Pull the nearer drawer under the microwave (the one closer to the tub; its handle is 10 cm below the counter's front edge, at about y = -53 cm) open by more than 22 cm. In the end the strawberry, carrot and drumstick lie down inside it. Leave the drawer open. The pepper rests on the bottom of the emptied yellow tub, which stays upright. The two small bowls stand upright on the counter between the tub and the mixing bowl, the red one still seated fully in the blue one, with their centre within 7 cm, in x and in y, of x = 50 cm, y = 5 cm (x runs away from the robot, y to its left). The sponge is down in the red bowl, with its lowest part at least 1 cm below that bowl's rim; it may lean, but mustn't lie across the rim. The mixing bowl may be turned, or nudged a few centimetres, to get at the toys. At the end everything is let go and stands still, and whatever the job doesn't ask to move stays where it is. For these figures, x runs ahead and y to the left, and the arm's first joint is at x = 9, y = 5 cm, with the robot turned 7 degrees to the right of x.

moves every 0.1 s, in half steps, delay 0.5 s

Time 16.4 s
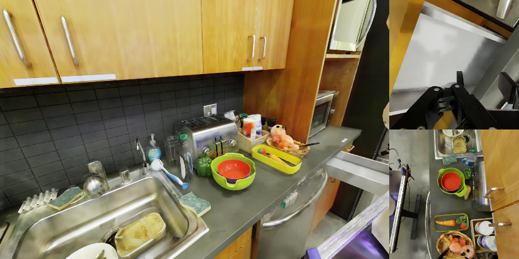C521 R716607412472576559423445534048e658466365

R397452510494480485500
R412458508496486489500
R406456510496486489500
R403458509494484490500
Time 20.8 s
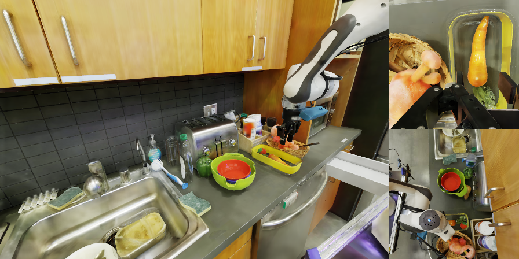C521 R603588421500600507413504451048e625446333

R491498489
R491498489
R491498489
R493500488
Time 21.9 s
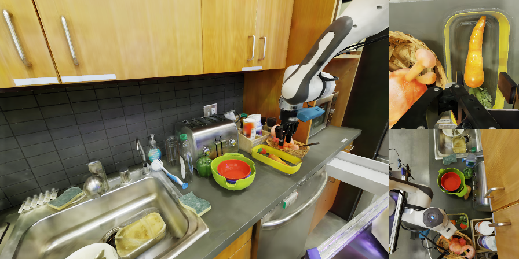C521 R602589421502600505414504450048e625446334

R495498491
R494498494
R497498495
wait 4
R500520500
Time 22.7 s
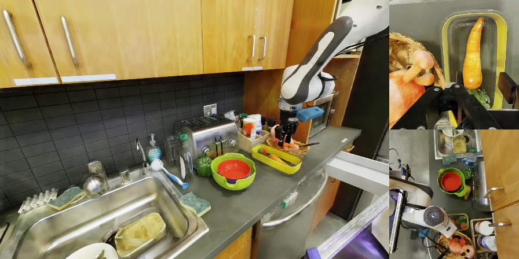C521 R601589420502600504414504450048e625446334

R501542502499500503500
R501572502498500504500
R499594505499500505500
R501582509500500507500
R502582511
R503574517
R504566519
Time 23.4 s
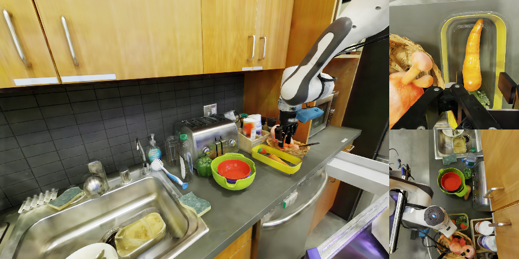C521 R601590419503600503414504450048e624446336

R504560519505500504481
R506552518504500502481
R506544518504500502484
R506538518504498502494
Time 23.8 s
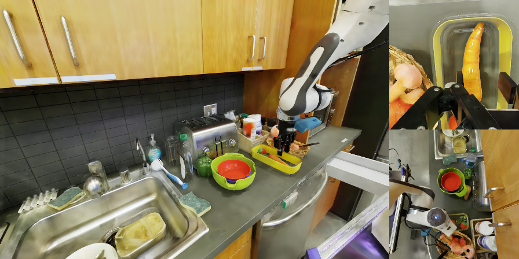C521 R600601418502600501414502450048e622449345

R505532516
R506530515
R506530515
R507532512
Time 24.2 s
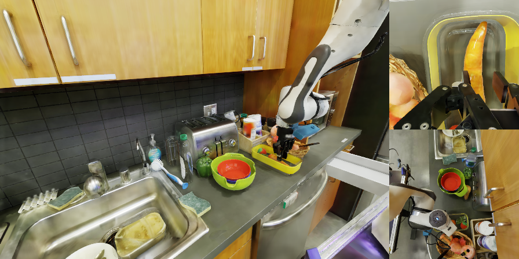C521 R600609419501600501413501450031e621452353

R506528510
R508524509
R507520508
R506514510
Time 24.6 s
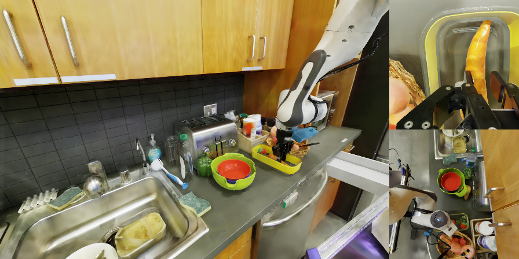C521 R600612419500600501413501451028e620454356

R507510512
R507508512505498501500
R506508510505498501500
R506508510
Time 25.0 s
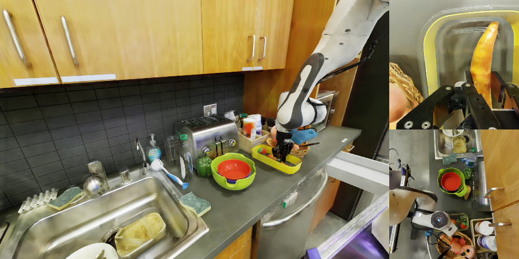C521 R600614419500600501413500451028e619456358

R506510510
R506510510
R506510510
R506508510
R506508510
R507508508
R506506506
R506506506
R507506503
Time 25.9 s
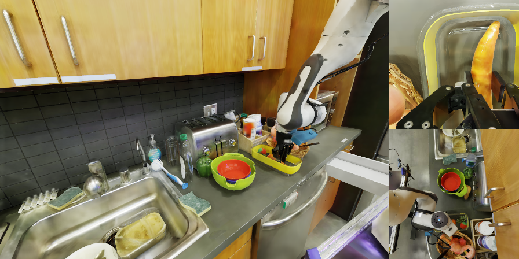C521 R600615420500600501413500451028e619456359

R505504504
R504502502
R504502502
R504502502
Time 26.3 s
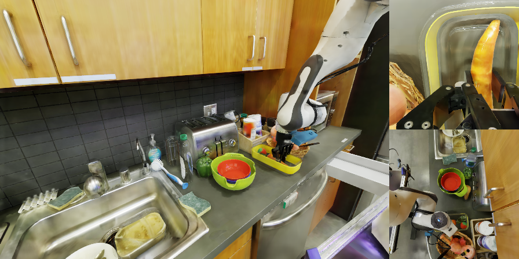C521 R600615420500600502413501451028e619456359

R504502502
R504502502
R504502502
R504502500
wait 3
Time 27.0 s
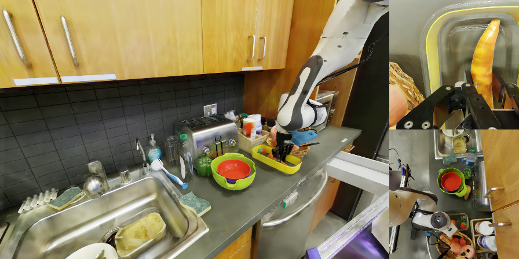C521 R600616421500600502413501451028e619456360

hold
R501500497500500500471
R501500497500500500471
R501500497500500500474
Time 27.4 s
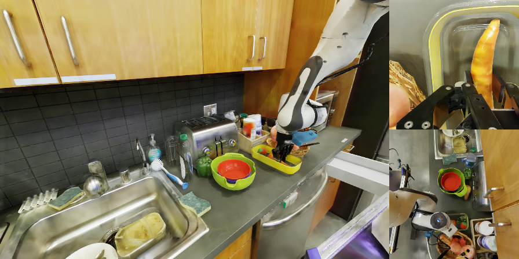C521 R601616421500600503413501450028e619457360

R501500497500500500476
R501500497500500500476
R501500497500500500476
hold
hold
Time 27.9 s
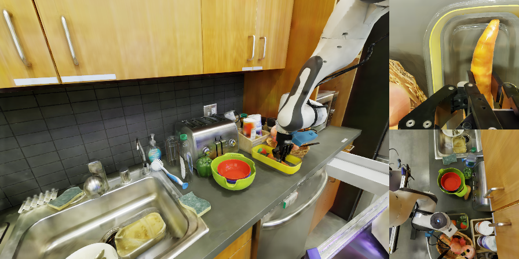C521 R601616421500600503414501450023e619457360

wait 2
R501474495
R503446493
R505408492
R507372489
R511342484
R514324477
R511362475
R508408474
R506454475
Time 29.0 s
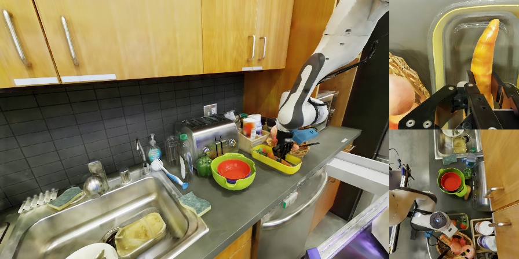C521 R601612422500600504414502449023e620454356

R504482479
R500492484494502501490
R498490489
R498488492
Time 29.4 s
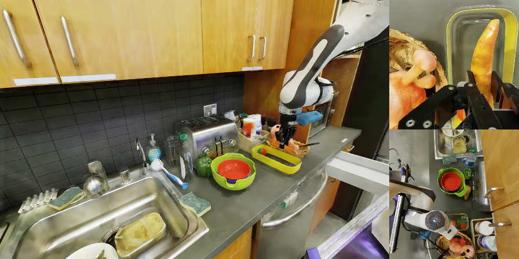C521 R602592422500600505414503449023e624447339

R499488494
R499488494
R499488494
R499488494
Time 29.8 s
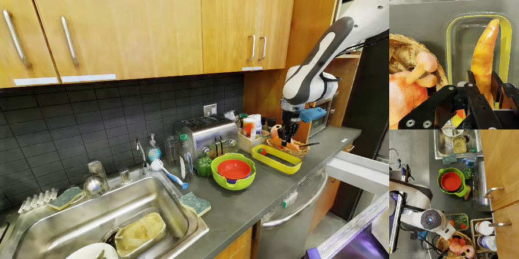C521 R603589420500600505414503449023e625446334

R499488494
R498488497
R497486499
R497488502
R498492504
R498494504
R499496503
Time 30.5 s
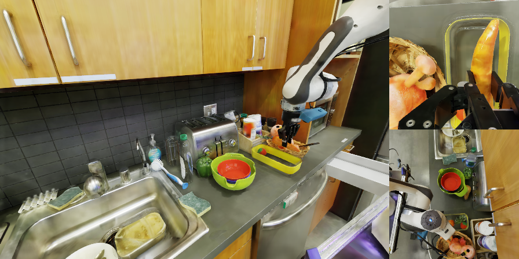C521 R603589419500600503414502449023e625446334

R499496503
R499496503
R498496504
R497496502
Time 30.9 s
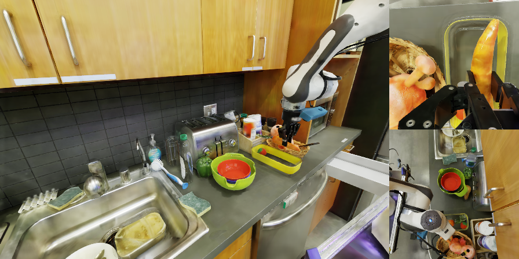C521 R603588419500600503414501450023e625446332

R497496502
R498496504
R499496503
R499496503
R511486503
R523478503500498500490
R546462503500496500490
R563450504500494500490
R582458505501492502490
R594470505503490501490
R598484504503490501490
R573496498500492500490
R572500496500492500490
R578502498500490500490
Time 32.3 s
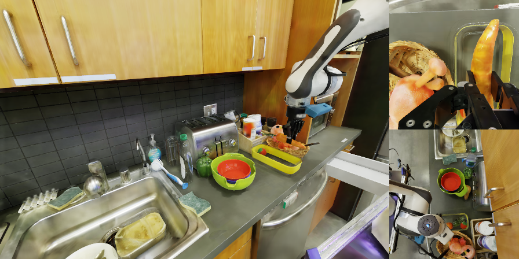C521 R609584419500600502415501447023e627445329

R591502500500490500490
R574500500501492497490
R577502501501492497490
R579504504501490497490
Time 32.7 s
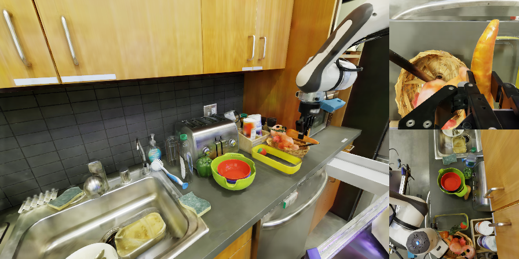C521 R622581421499600503417501444023e630445326

R593504507501488497490
R580504508501490497490
R584508513500490496490
R586514516500490496490
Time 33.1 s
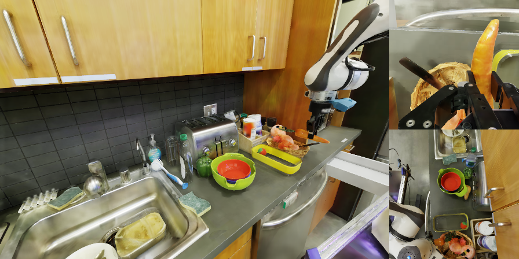C521 R633581421498600503419500441023e631445326

R597518519498488497490
R581518519497492495490
R585522521498492497490
R588524522498490497490
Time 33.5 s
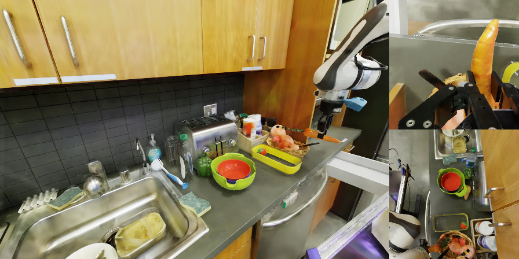C521 R644581420497600503422500437023e633445326

R598528523498490497490
R581524522498492497490
R584528524498492497490
R587530525498492497490
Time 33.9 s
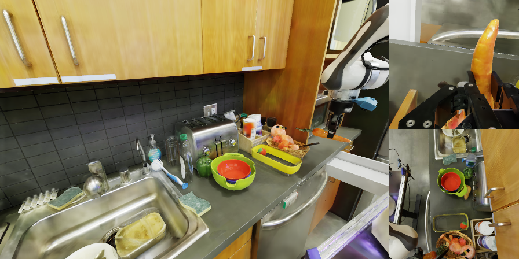C521 R656582421497600503425500433023e635445328

R600532527499490498490
R583530522500492496490
R587532525500492496490
R590534526500492496490
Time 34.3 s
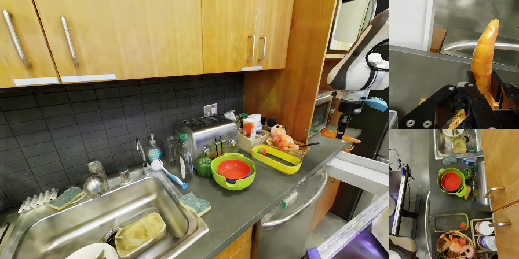C521 R667584422497600503429500430023e636446333

R601538528500490496490
R585534526500494496490
R590538526497492495490
R593540526497492495490
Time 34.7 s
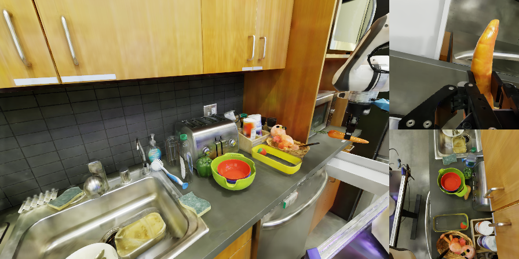C521 R678586424497600503432500427023e638448340

R602542527498490497490
R584536524498492497490
R586538523496492498490
R587540525496492498490
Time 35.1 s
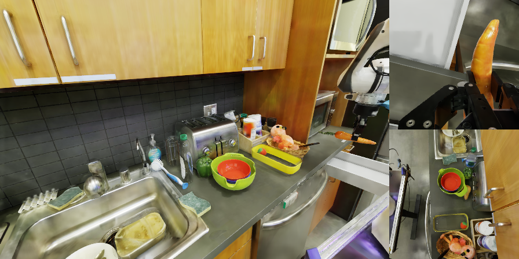C521 R688589426496600503435500424023e640450347

R595542527496490498490
R577538524496492498490
R582542524496492498490
R584544527497490499490
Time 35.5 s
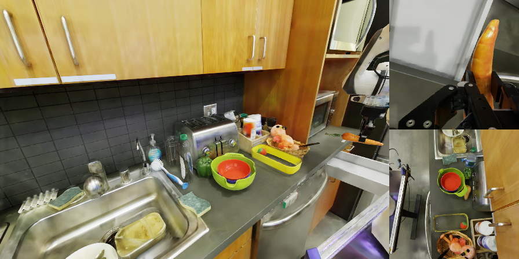C521 R700592428497600503438501421023e644454354

R594546528499490498490
R577542524499492498490
R580548525497492499490
R580556525497490499490
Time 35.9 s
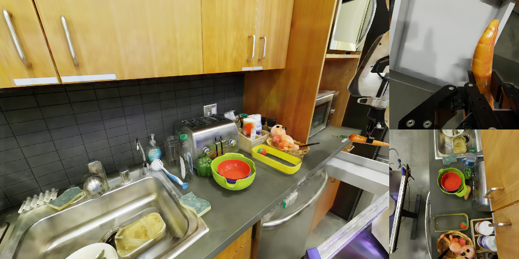C521 R711595429497600503442501419023e648458360

R589562528497488499490
R572554522497492499490
R563570520497494499490
R554586521
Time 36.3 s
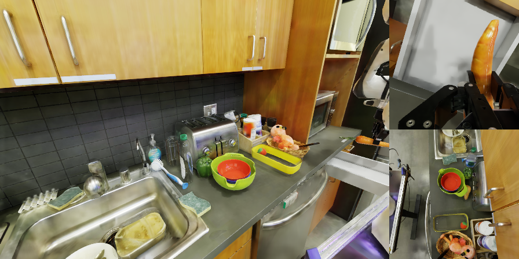C521 R722599431497600503445501416023e654464365

R550594521497496499490
R541608518
R533618516
R527616514
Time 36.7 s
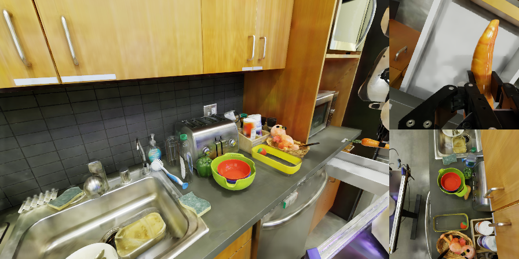C521 R732604433497600502449501414023e660470369

R524620516501498495490
R521618515502498492490
R520612514502498492490
R519588512500500493490
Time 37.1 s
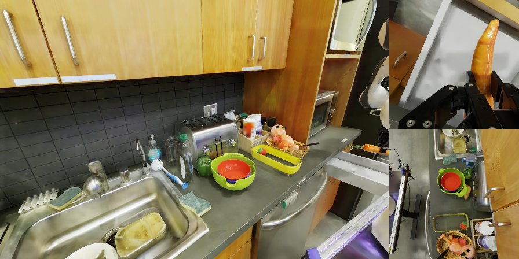C521 R737614434495600501450499413023e665478374

R519578512501500495490
R519566512503500493490
R518562510503500493490
R515560510503500493490
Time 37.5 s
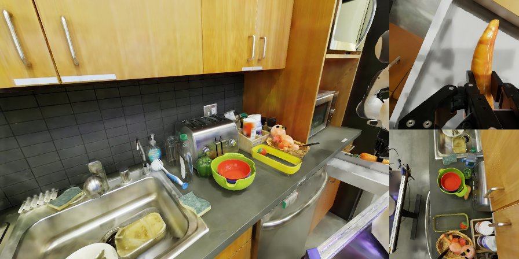C521 R737628434495600501451498413023e669487378

R514556508501500495490
R514552508501500495490
R514548508501500495490
R514546508503500493490
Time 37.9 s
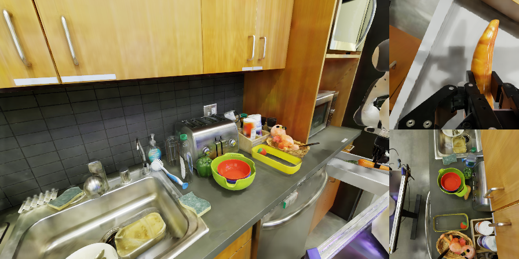C521 R738637435495600500451498413023e672494380

R513544506503500493490
R511542507503500493490
R510538506501500495490
R510532506501498495490
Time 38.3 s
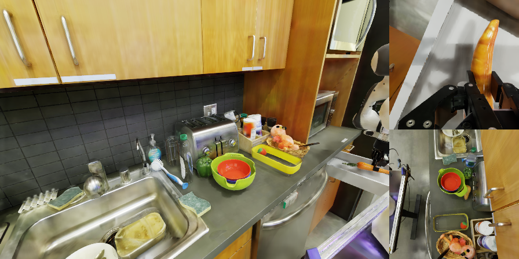C521 R738641435495600500451498413023e673497381

R510528506501500495490
R510526506501500495490
R510524506501500495490
R509526504
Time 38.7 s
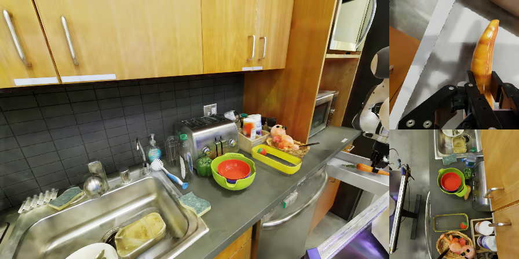C521 R738644435495600500451498413023e674499381

R509526504
R508526502
R508526502
R508526502
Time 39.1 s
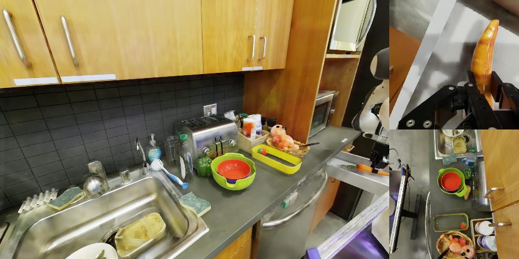C521 R739644435495600501451498413023e674500381

R508526502
R508526502
R508524502
R507518503
R505508504
R504500502
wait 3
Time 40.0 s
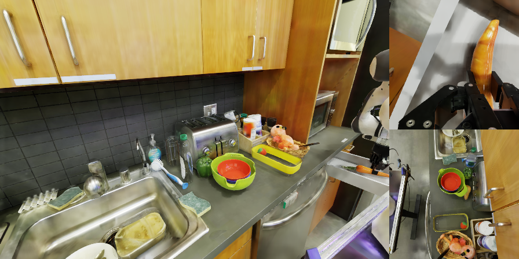C521 R739647435497600501451499413023e674502382

hold
R500498500500500500526
R500498500500500500526
R500498500500500500526
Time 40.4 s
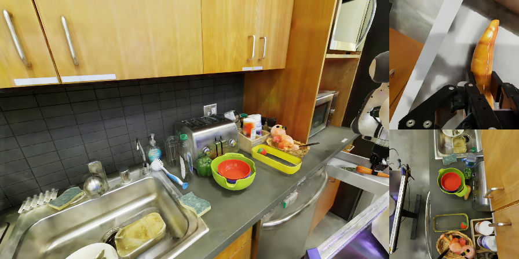C521 R740648436497600501451500413023e674503382

R498498501500500500518
R498498501500500500508
hold
hold
hold
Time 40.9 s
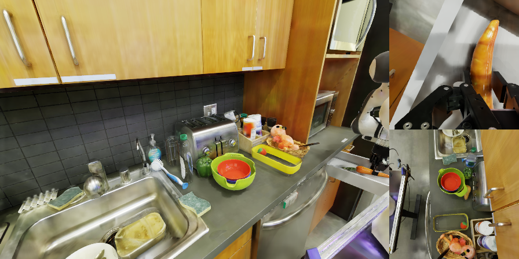C521 R740648436497600501451500413036e674503382

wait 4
R500468500
R500438500
R499390498
R495352491
R479326477
R472362468493500504500
R460362461490502503500
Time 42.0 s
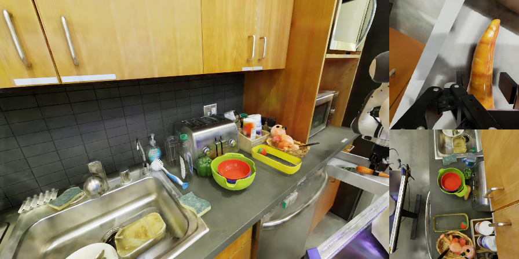C521 R740647436498600502451500413049e674502382

R432374452485512506500
R405374447479522508500
R387392444478528511500
R380410443477530509500
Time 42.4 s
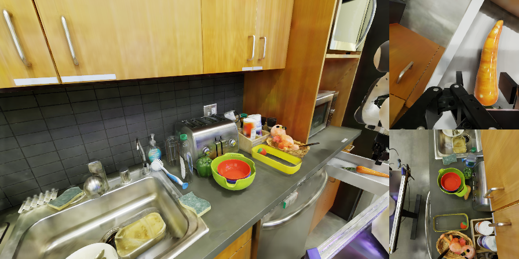C521 R743630440499600505452504413049e672493379

R382428440479532508500
R410450442481526507500
R412454443482526506500
R412454443481526507500
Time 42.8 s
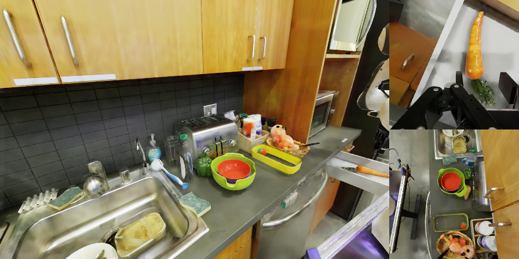C521 R737613439497600502447500415049e666480374

R405450443481528507500
R418454449482524506500
R415450448484524505500
R413448447482526506500
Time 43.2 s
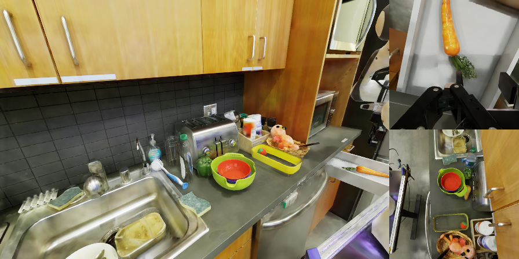C521 R723604436493600496437493423049e657470371

R403446444481528507500
R418452449485524506500
R416452450484524505500
R414452449482526506500
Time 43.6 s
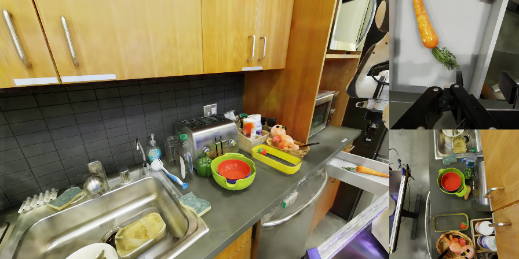C521 R712600433489599492429486431049e652466368

R405450447481528507500
R420456452484524505500
R417456454484524505500
R414456454484526505500
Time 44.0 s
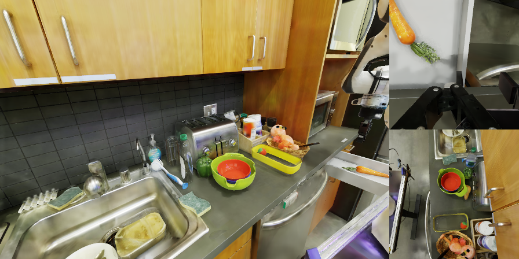C521 R701595430484598488422480441049e648461364

R404456452482528506500
R417462459484524505500
R412462462485526506500
R406464463484528508500
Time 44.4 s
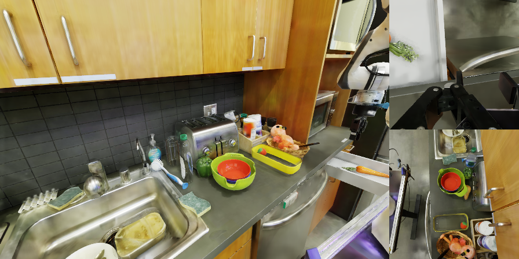C521 R689591428480597485416475451049e645457359

R395464465484532508500
R408468471486526508500
R405470473486526508500
R400470473485530509500
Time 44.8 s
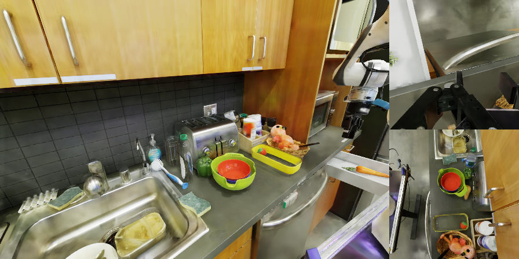C521 R678587425476595481412470463049e642454355

R391470474485532509500
R407474474486528508500
R406476475486528508500
R401476475486530511500
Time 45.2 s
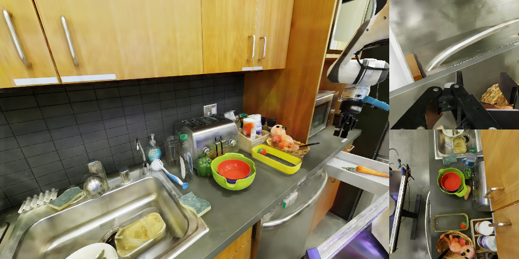C521 R667584424472593479409467475049e639452352

R393476477484532512500
R409478477486526508500
R409480480486526508500
R403482481485528509500
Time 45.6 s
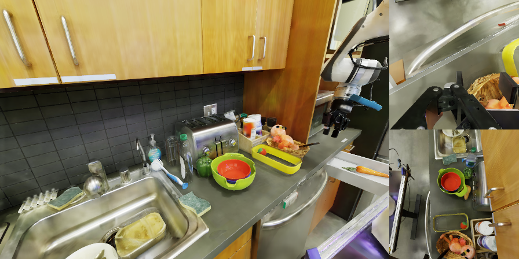C521 R654582424466591478408463488049e637451350

R395482484483530510500
R413484482485526506500
R411486483485526506500
R407486485484528508500
